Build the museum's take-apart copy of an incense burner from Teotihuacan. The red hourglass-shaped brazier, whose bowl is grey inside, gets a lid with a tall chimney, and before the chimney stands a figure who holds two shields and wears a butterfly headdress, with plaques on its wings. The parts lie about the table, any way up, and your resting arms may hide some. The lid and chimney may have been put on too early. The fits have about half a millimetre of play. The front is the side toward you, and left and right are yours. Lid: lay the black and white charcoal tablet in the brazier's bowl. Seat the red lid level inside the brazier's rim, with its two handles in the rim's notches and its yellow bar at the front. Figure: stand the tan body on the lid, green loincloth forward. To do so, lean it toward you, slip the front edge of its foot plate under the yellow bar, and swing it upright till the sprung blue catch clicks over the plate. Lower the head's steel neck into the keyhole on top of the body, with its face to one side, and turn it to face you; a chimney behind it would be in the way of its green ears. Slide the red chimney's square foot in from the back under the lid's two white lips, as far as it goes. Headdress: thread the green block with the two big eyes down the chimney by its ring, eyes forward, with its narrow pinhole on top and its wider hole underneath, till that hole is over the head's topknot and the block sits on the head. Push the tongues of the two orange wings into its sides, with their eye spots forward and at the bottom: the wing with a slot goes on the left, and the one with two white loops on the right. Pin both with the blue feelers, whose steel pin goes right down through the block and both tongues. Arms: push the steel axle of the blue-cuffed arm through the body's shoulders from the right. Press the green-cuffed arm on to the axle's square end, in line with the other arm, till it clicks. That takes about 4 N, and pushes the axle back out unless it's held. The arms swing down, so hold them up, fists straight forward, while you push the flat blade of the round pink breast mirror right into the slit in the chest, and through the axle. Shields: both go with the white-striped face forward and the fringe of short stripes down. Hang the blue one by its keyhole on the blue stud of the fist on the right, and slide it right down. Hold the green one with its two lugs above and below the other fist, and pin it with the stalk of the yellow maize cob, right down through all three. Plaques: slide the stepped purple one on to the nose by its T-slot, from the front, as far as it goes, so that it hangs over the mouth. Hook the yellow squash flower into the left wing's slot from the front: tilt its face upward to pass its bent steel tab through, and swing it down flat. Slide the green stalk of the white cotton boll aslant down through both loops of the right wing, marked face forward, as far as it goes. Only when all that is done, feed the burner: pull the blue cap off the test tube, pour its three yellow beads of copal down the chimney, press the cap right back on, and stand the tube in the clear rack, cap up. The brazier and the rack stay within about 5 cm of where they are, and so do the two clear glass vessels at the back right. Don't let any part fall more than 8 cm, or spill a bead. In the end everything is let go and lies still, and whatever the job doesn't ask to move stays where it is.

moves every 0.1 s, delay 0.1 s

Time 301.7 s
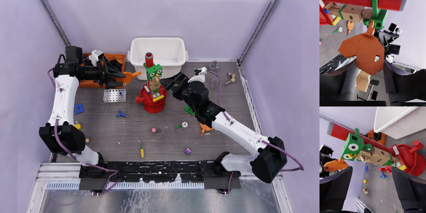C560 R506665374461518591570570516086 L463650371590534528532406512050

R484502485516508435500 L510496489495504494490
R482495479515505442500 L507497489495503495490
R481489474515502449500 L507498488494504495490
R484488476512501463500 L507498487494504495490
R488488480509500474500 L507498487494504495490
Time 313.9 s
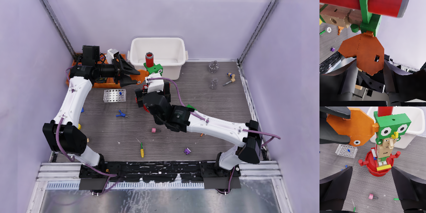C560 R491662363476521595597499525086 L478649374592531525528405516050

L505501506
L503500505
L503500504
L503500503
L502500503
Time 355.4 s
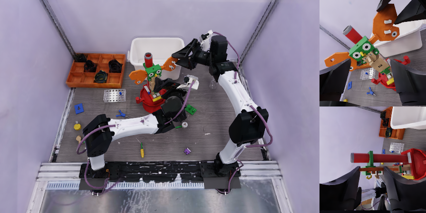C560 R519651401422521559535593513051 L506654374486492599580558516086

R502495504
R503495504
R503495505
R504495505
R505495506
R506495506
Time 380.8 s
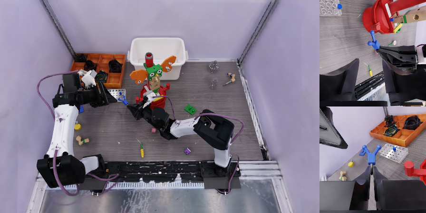C560 R462693364427491568560540569006 L445682363556562555577436495050

R507498496498503502496 L517501500486500473500
R505497496 L511501500490500481500
R505497496 L508498500495501487500
R505498495 L505496500498501491500
R504497496 L504495500499502494500
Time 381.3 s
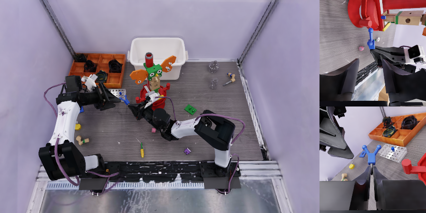C560 R464694364430491570561543567006 L449684363569555547559419509050

R503495497 L504495500500502495500
R501495500 L504496500500502495500
L503496500500502495500
L503497500500501496500
R500502500 L502498500
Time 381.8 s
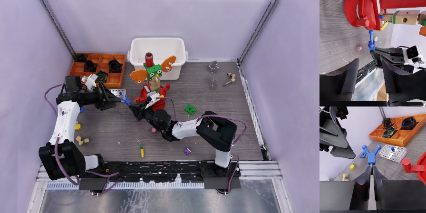C560 R464692363430489571561543566006 L449683363571553546556417508050

R500502500
R500503500
R500502500
R500502500
R500502500
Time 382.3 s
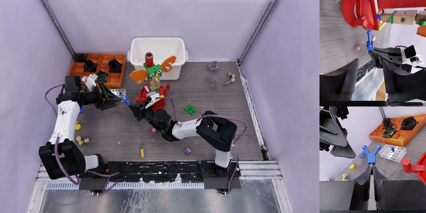C560 R464692363430489571561543566006 L450683363572552546555417508050

R500502500
R500502500
R500502500
L508506504499500500490
L515511507499499499490
L514511508499499499493
L514511510
L510507514501497501500
L510509514501497501500
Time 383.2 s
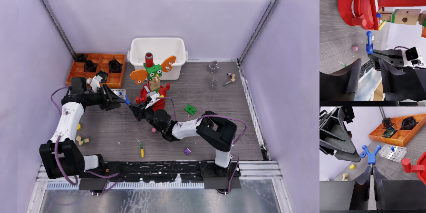C560 R465692363430489571561543566006 L455686364574550545552415509041

L508510512500497501500
L506509512500497502500
L505508512500497502500
L506508511500498502500
L506509510500498502500
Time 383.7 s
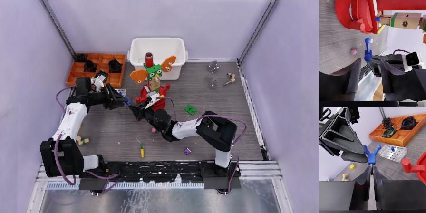C560 R465692363430489571561543566006 L458688367574549545551414510041

L505509510500498503500
L503507508500498503500
L501506507500498503500
L499505506500498503500
L499505505500498502500
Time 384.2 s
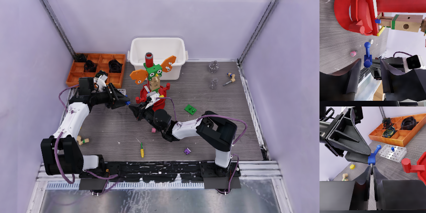C560 R465692363430489571561543566006 L460689368574549546551414510041

L499505505
L499505505
L500505504
L500503502
hold
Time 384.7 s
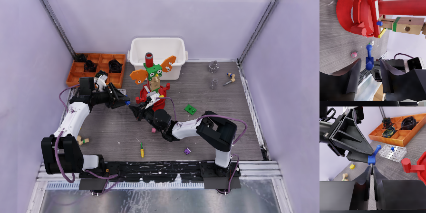C560 R465692363430490571561543566006 L460690369573550546552415511041

hold
hold
L500500500500500500460
L500500500500500500460
L500500500500500500474
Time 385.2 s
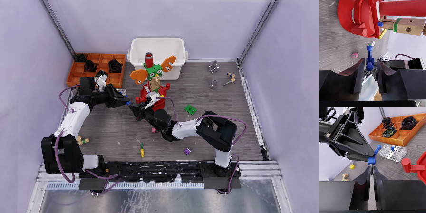C560 R465692363430490571561543566006 L459690369572551547552416511016

L500499499500500500485
L500499499500500500485
L500499499500500500485
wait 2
R500501500499500500514
R500500500499500500513
R500501500500500500511
hold
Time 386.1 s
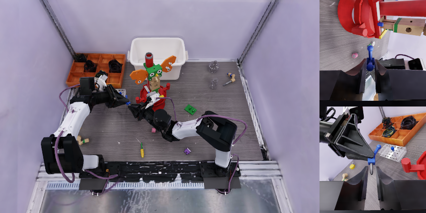C560 R465692363430490571561544566018 L459690369572551547552416511016

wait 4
R505500496
R509500491
R517500483
R522493477
R523488478502501504500
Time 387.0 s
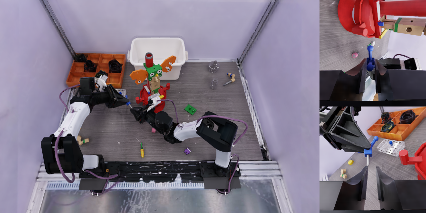C560 R469698359429495571563543565018 L459691369572551547553416511016

R518480482503501506500
R509477490503501506500
R504480495503501505500
R501484498502501504500
R500486498502501504500
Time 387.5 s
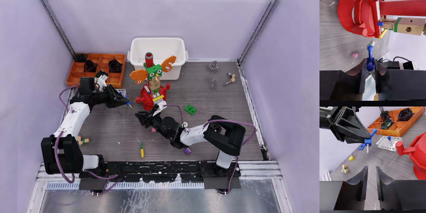C560 R473696355430493571562543565018 L459690369572551547553416511016

R500487498502500504500
R500487498502500504500
R500488498502500503500
R500490498
R500494499
